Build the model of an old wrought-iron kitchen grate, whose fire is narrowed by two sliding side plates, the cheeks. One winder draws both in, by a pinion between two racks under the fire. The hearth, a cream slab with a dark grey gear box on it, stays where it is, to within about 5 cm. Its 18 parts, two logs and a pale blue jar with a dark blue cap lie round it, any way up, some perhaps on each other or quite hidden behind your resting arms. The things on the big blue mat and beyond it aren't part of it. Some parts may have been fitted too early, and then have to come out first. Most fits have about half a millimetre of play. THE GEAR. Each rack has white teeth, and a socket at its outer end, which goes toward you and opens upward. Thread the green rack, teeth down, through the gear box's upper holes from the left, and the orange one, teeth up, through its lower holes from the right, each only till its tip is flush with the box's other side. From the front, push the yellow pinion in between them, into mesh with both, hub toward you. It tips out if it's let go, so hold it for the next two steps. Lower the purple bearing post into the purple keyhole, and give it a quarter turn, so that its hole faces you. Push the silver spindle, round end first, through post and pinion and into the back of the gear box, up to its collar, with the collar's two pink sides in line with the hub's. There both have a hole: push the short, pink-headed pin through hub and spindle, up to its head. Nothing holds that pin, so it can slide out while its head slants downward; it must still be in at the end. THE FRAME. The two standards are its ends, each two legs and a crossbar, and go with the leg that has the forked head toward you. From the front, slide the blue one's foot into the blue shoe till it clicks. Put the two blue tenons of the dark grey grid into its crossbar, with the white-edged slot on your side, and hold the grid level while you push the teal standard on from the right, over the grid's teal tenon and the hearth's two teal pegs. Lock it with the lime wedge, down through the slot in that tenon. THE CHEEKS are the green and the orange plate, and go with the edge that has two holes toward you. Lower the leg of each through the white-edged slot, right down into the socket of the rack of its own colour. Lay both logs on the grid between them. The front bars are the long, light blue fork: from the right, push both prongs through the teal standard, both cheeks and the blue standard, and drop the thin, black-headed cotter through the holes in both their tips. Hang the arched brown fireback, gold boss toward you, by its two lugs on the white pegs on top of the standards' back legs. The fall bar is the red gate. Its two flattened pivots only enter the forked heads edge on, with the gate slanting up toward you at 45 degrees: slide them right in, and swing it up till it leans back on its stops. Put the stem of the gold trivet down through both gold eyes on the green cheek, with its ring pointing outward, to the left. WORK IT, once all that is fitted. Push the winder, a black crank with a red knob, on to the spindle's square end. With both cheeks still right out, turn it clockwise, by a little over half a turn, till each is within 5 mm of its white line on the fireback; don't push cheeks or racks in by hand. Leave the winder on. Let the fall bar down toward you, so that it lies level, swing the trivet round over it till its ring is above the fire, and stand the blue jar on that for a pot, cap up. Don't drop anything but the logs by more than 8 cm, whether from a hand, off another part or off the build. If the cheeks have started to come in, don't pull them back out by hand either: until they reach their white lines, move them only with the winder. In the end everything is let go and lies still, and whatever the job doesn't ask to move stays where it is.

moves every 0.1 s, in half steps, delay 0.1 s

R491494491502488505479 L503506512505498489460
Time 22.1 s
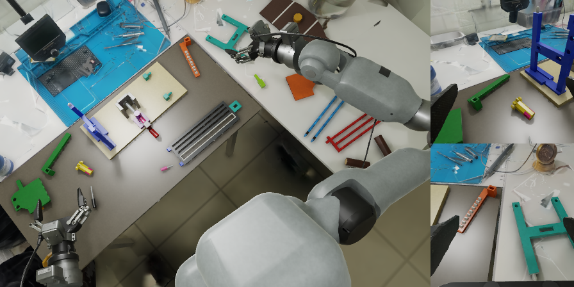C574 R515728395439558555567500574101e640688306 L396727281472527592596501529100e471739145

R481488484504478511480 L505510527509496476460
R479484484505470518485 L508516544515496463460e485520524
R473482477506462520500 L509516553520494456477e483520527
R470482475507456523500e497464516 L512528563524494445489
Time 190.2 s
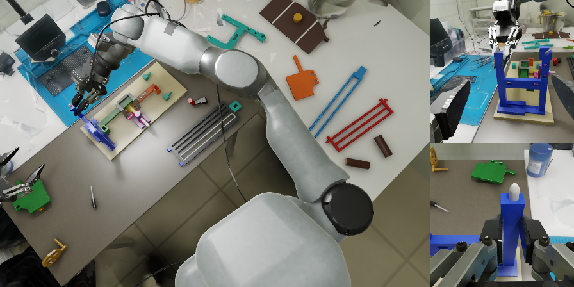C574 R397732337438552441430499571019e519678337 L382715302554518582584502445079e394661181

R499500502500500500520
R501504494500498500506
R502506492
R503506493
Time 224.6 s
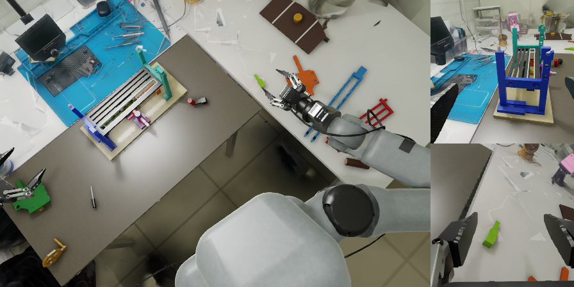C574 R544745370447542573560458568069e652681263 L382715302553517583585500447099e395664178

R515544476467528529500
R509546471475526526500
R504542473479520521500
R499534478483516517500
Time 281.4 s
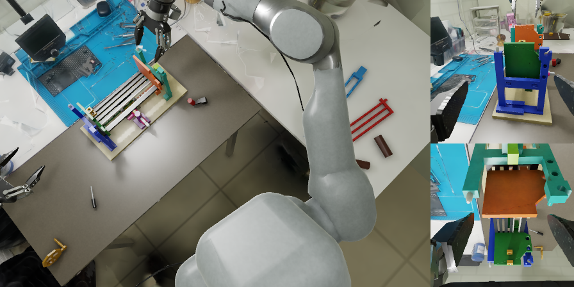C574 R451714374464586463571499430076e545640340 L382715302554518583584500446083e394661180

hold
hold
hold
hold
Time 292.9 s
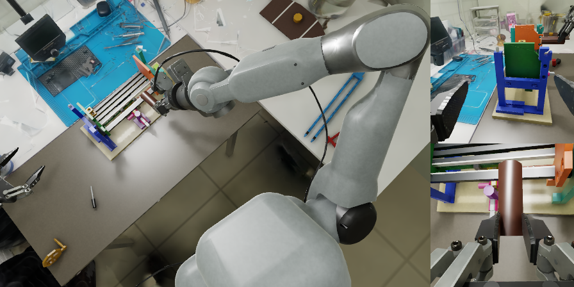C574 R455731342453585522566518573024e571620329 L382715302554518583584500446083e394661180

R403512505513506491490
R415510511511506490490e405554524
R434506509508504493490e430548518
R447502504506504496490
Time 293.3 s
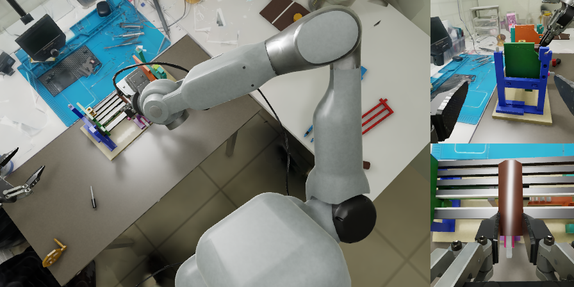C574 R438734344461586532570504572024e550631336 L382715302554518583584500446083e394661180

R460502506505504498490
R467502504504502497490e468536512
R482502505e486536516
R491502500
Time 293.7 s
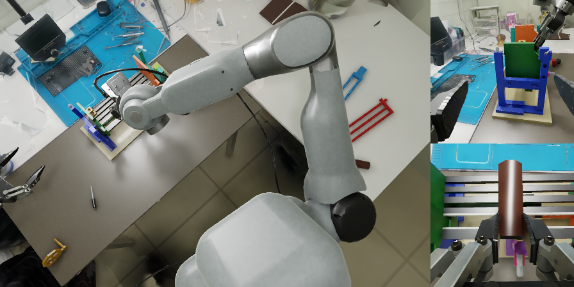C574 R431734345464586536571500571024e542636337 L382715302554518583584500446083e394661180

R498496504
R498496504
R499498502
R499498502
hold
R497504501
R499510502
R500516500498500499490e503544521
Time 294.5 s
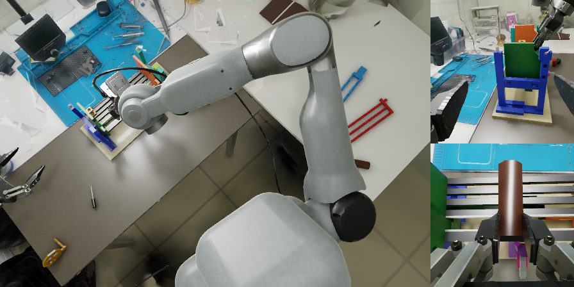C574 R430735345464586536571500570024e542638338 L382715302554518583584500446083e394661180

R501518498e505556527
R498516495
R498512495
R498514499e503544517
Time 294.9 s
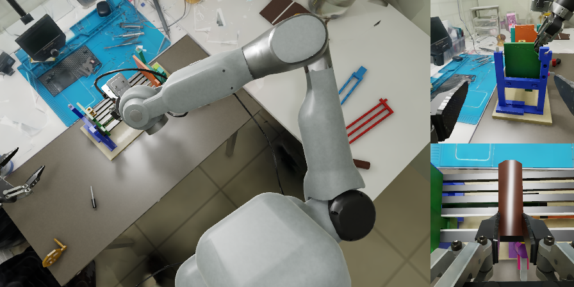C574 R430737345464586536571500570024e542646341 L382715302554518583584500446083e394661180

R499512497e505556522
R501512494
R498504495
R499504497e502534510
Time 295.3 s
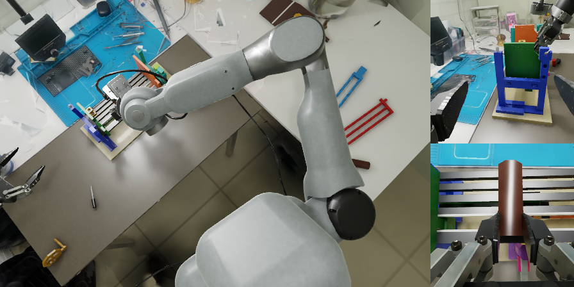C574 R430739345464586536571500570024e543653344 L382715302554518583584500446083e394661180

R499506497e503544512
R501510494
R500506496
hold
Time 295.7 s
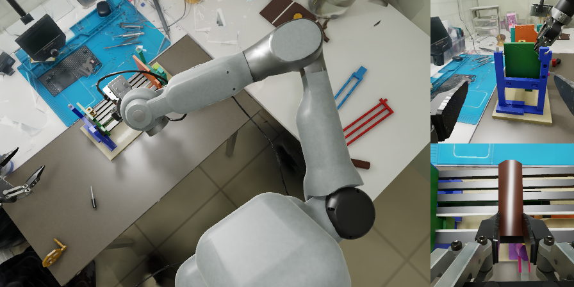C574 R430740345464586536571501570024e544658346 L382715302554518583584500446083e394661180

Re500518504
Re500518504
R500504496
hold
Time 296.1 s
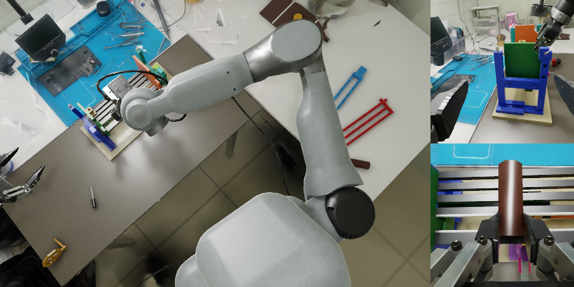C574 R430740345464586536571501570024e544659346 L382715302554518583584500446083e394661180

hold
hold
hold
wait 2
R501502498499500497524
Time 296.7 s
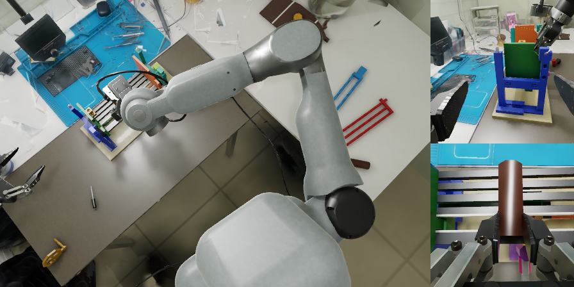C574 R430740345464586536571501570024e544660346 L382715302554518583584500446083e394661180

R501502498499500497524
R499500502500500500520
R499496506500500500507
R500496504
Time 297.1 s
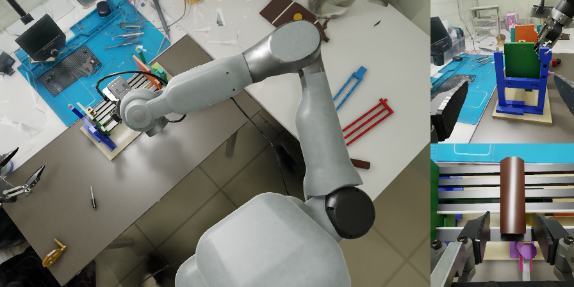C574 R430741344465587535571500571045e543660346 L382715302554518583584500446083e394661180

R498496504
hold
hold
R504490495
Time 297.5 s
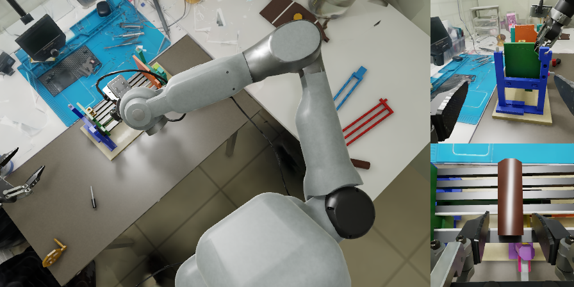C574 R430741345465587535571500570046e544660346 L382715302554518583584500446083e394661180

R506484492499502502500
R513470486
R518460480e516498503
R516452479e516496503
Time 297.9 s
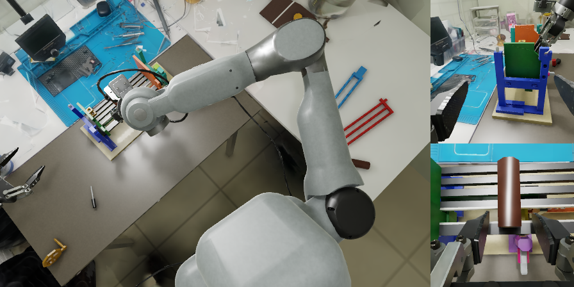C574 R432736343465587535572501570046e545658346 L382715302554518583584500446083e394661180

R515456476
R509472486
R502488496
hold
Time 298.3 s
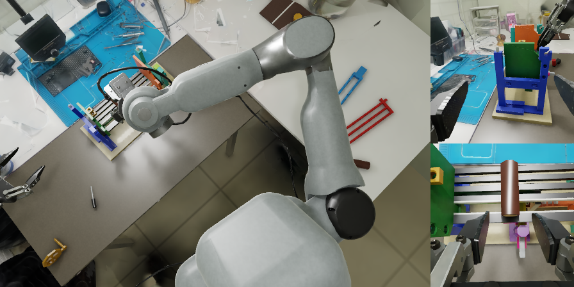C574 R434729340465587535572501570046e548656346 L382715302554518583584500446083e394661180

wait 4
R501500498500498500500e503494499
R503500495501494503500e511476496
R505500494505490504500e520452490
R514502493506486505500e530434483
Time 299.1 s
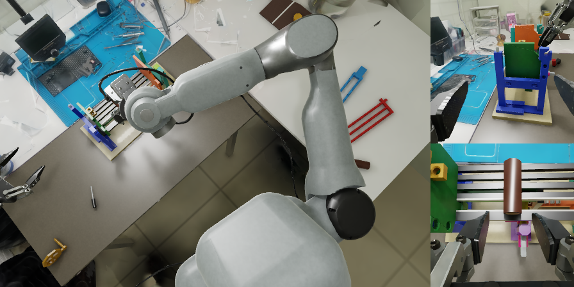C574 R435729339462586534569502572046e549653345 L382715302554518583584500446083e394661180

R525504494504484506500e540420477
R538506498504486506500e547412469
R548506500501486507500e554410461
R556506498499486506500e558416456
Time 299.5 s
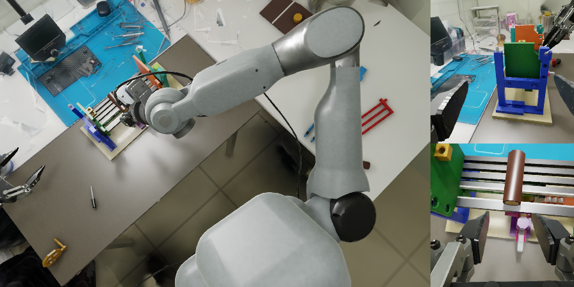C574 R439730337454583530561505579046e557638340 L382715302554518583584500446083e394661180

R562502500497490505500e557424454
R560500495495492506500e555434453
R554496497495494506500e549448457
R544496496495496506500e538462465
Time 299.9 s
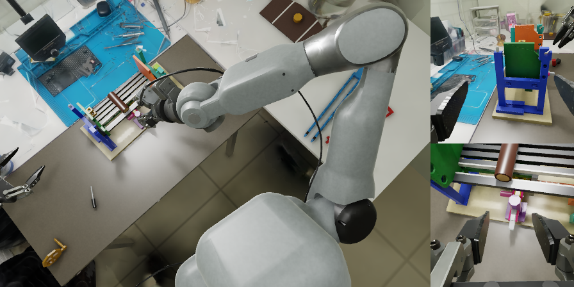C574 R450730335447581523554512583046e568624332 L382715302554518583584500446083e394661180

R526498497e524478478
R513500500e509492491
hold
hold
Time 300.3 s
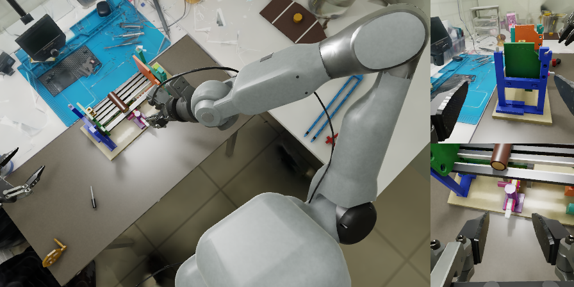C574 R454730335445581521553514584046e573619328 L382715302554518583584500446083e394661180

hold
hold
R521504499500496500524
R542508500500492500524
R574518497496490498516
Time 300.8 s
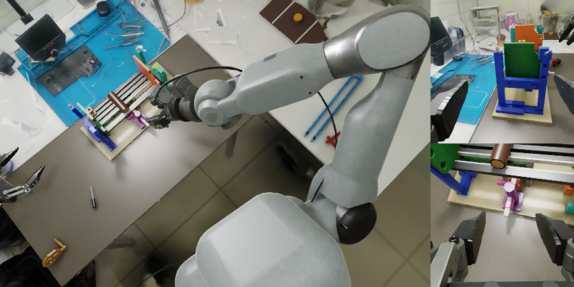C574 R457730335444580520551514585060e577620328 L382715302554518583584500446083e394661180

R593520495495488497500e607536497
R611526494495486497500e634552487
R621528492495482497500
R628530491493484497500
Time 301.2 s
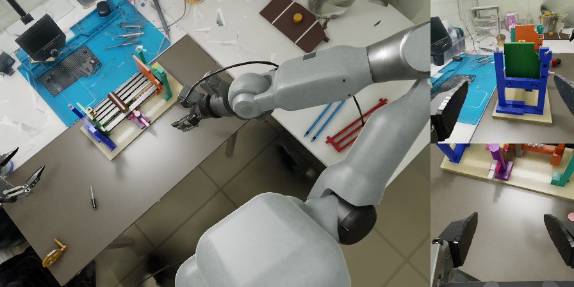C574 R477734334443582512541515590069e600629325 L382715302554518583584500446083e394661180

R627526493495486497500
R628522491496488498500
R625518488496490498500e599522392
R620510483497492501500e531406376
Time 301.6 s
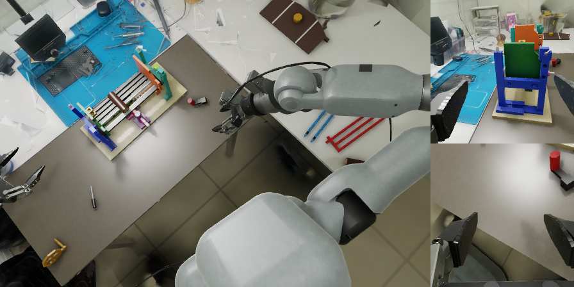C574 R503740332445583502530517594069e629645311 L382715302554518583584500446083e394661180

R642514493503496495500e499366365
R645516486501504494500
R640514479500506496500
R633512474502506496500
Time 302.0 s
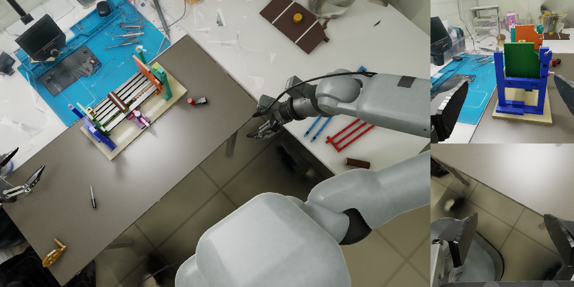C574 R530742329446584501526516595069e630625287 L382715302554518583584500446083e394661180

R633510476504510495500
R631508470504508497500e458444410
R632508469504508497500e459454428
R638510474503506495500
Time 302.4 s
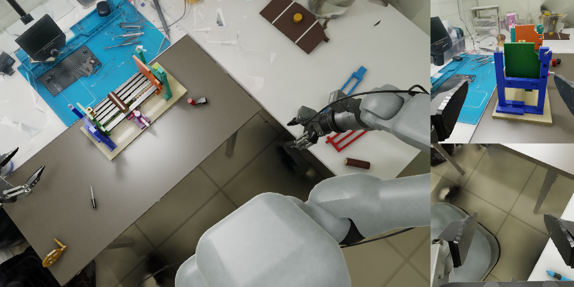C574 R556744322447585505529513595069e624613267 L382715302554518583584500446083e394661180

R636510473504502495500
R637512476507502494500
R637512471505502494500
R634514472504498495500e501502489
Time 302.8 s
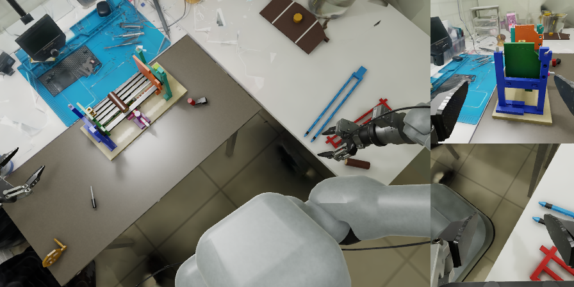C574 R582746315449586507528508596069e621610257 L382715302554518583584500446083e394661180

R632514473506496496500e511510492
R623516473507496494500
R611514475506496496500
R592512479504496497500
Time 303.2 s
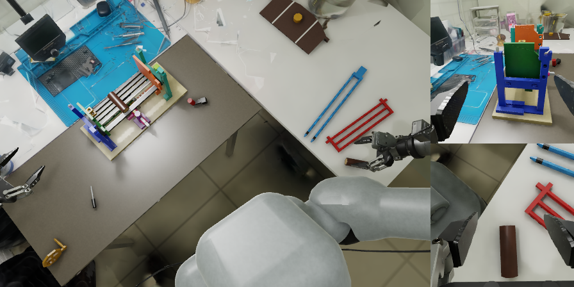C574 R606749309450586509523504597069e623613254 L382715302554518583584500446083e394661180

R585510484504498495500e533542453
R566508487e532546440
R553504496505500498500
R539502496
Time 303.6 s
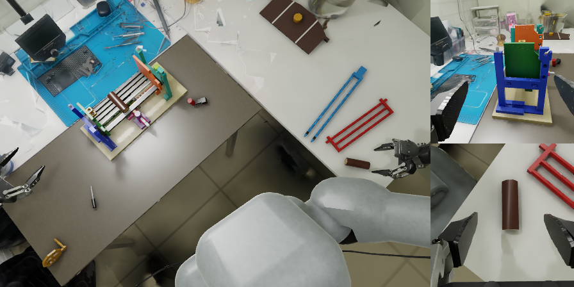C574 R621751305451587509520501598069e628620247 L382715302554518583584500446083e394661180

R531502495503498499500e517534459
R518502495e514530460
R510498507
R505498503
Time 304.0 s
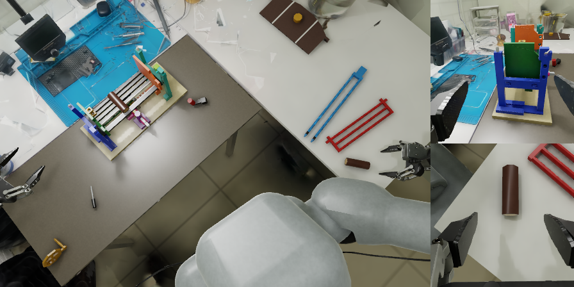C574 R625751304451587509519500598069e631624242 L382715302554518583584500446083e394661180

R506500501
R504500502
R504500502
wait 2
R495516502501502498487
R485532504501504498487
R469542501500502500490e520532485
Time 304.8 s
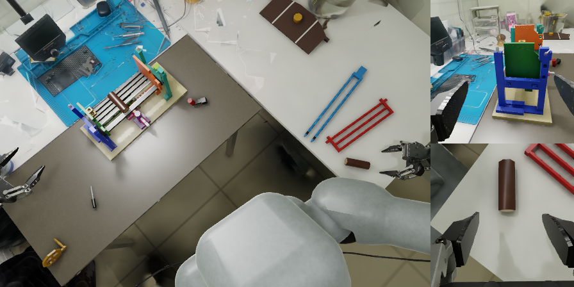C574 R626753304453588511521499598063e632626241 L382715302554518583584500446083e394661180

R466546502e523538484
R468538507
R471534504
R479528501
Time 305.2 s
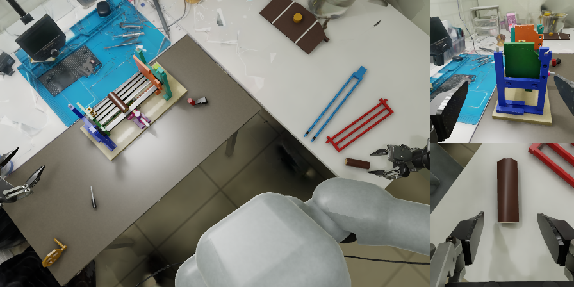C574 R621762305454588511521499598057e635631240 L382715302554518583584500446083e394661180

R480524500
R485518500
R485512500e508516493
R491506500e504512491
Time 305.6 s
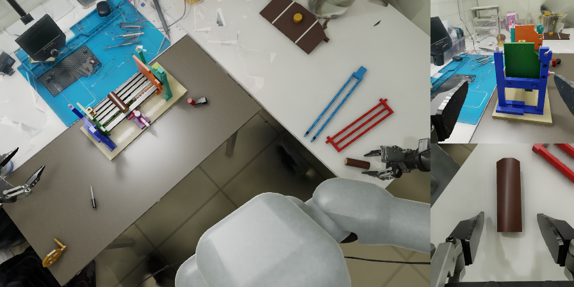C574 R619766306454588511521499598057e637633241 L382715302554518583584500446083e394661180

R493502501
R496500498
R496500498
R497500496
R497500496
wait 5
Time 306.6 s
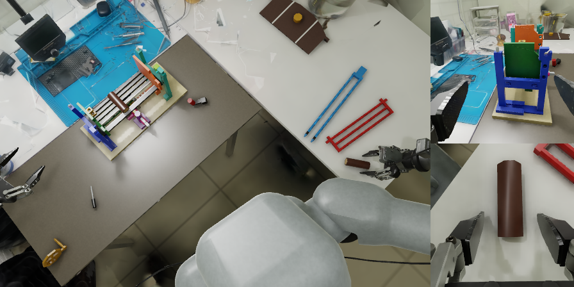C574 R618766306453588511521499598057e638635240 L382715302554518583584500446083e394661180

R500500500500498500460
R500500500500498500460
R499500502500500500460
R499500502500500500474
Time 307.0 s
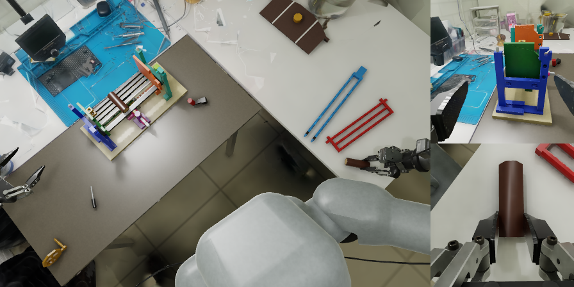C574 R618766305453588511520499598025e637635240 L382715302554518583584500446083e394661180

R501500503500500500478
R499500502500500500478
R499500502501500498478
hold
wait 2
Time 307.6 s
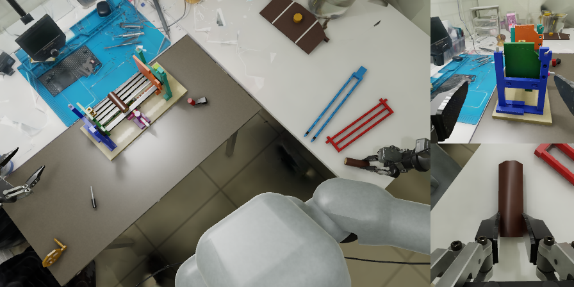C574 R617766306453588511520499598024e637634240 L382715302554518583584500446083e394661180

hold
R503478499
R503454499
R474438512498502504490
R445434523497502507490
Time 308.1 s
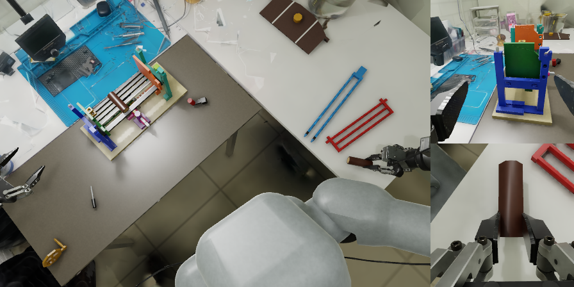C574 R617760306453588511522499598024e635631239 L382715302554518583584500446083e394661180

R417436532496502509490
R405442538493504510490
R398444539495504511490e483466527
R398444539498502510490e483468527
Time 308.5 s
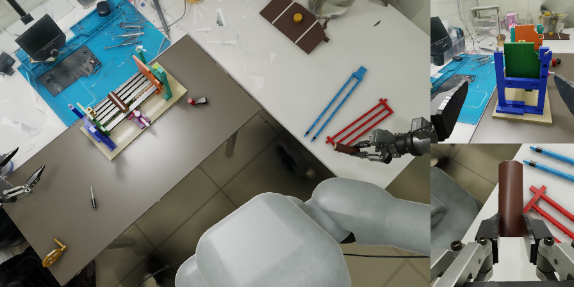C574 R601748314448585510526504596024e631625240 L382715302554518583584500446083e394661180

R399444537496502509490
R398444539495502511490
R394446534496502509490
R390450533496502509490
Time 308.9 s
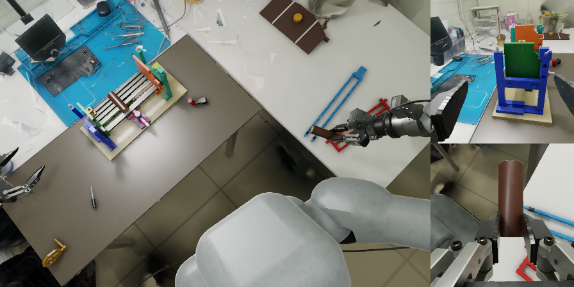C574 R580736322442581510530510595024e629621245 L382715302554518583584500446083e394661180

R386456531497502507490e494484537
R387462529497502507490e495484544
R383470518497500505490
R382472516498500504490
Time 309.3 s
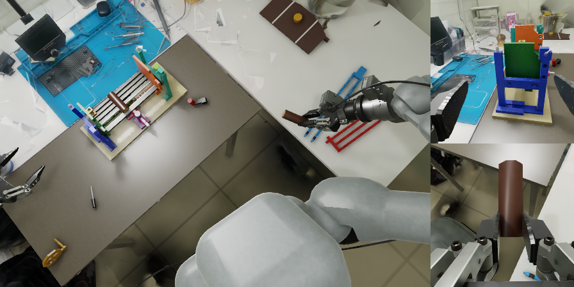C574 R558728330438578510534514593024e629619252 L382715302554518583584500446083e394661180

R378476511496498503490
R377480513496498503490
R377486509e502506591
R377492504500498500490e493504600
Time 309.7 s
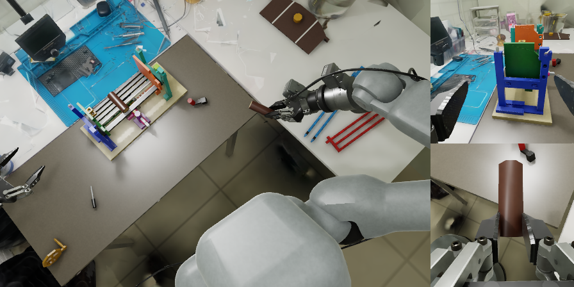C574 R534723334437577510535517592024e631621267 L382715302554518583584500446083e394661180

R377500498499500497490
R375502493499498497490
R374504496501498498490
R374504501501500498490e413478625
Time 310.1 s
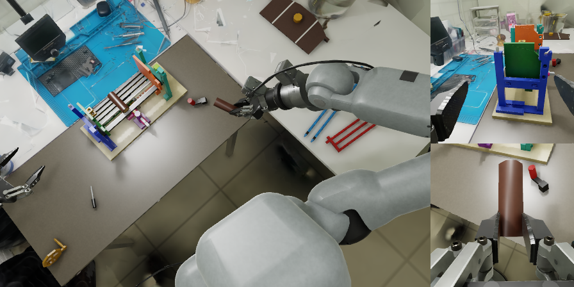C574 R509724336439579511538516591024e627623290 L382715302554518583584500446083e394661180

R377506504500502496490e376448605
R379512508501504494490
R376512511501508494490
R378514516502510492490
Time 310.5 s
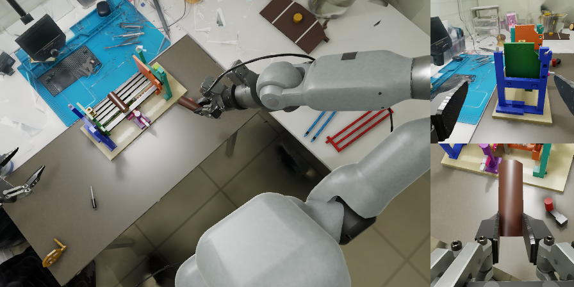C574 R484725337442581514543515589024e604616311 L382715302554518583584500446083e394661180

R378516525503512493490
R379516532503516493490
R386518535504520491490
R391516540507522490490e376530539
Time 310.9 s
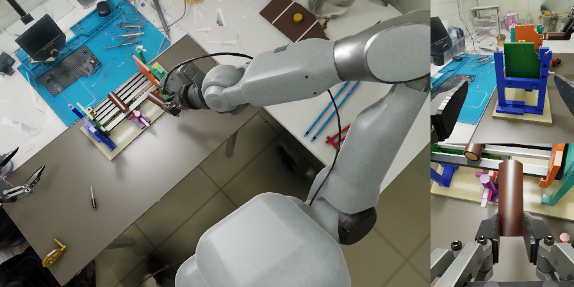C574 R461729342451584522554510584024e572611320 L382715302554518583584500446083e394661180

R405514538506522492490e407550549
R415512527503518495490
R433510520502514496490
R445508514499512497490e467572553
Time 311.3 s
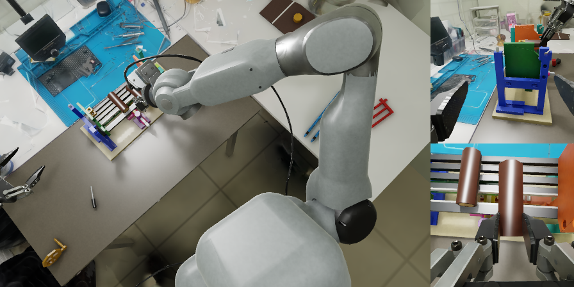C574 R445733349461586532566502575024e553620328 L382715302554518583584500446083e394661180

R457506511498510499490e473558538
R464504510499508502490
R480500506
R490498502e497514507
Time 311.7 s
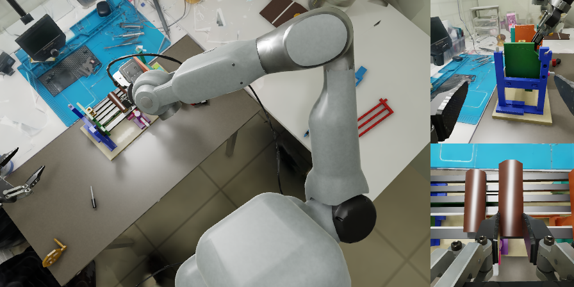C574 R438735352465587535571500571024e547629334 L382715302554518583584500446083e394661180

R496496503e503512508
hold
R497498501
hold
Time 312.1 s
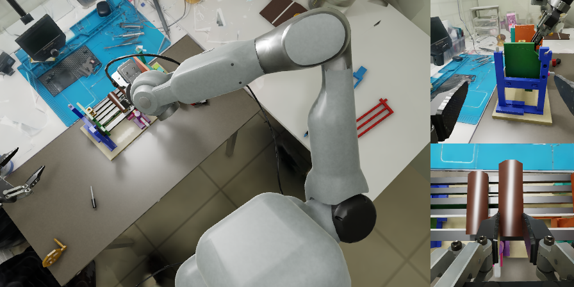C574 R437734352465587535571500571024e547631335 L382715302554518583584500446083e394661180

hold
R499504502
R500510500500498500490
R500512500e514540526
R503514499e515552534
R497518492494500499490
